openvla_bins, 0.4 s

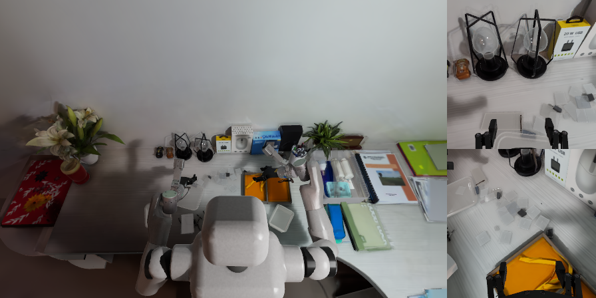R 181 126 1236, -63 14 77, 59 -56 58, 70. L -188 137 1250, 14 -33 93, 99 10 -11, 70. Camera 1234, 0 -57 -82

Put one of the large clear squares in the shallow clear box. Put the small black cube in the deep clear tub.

70 135 137 133 132 80 255 128 128 128 128 128 128 255
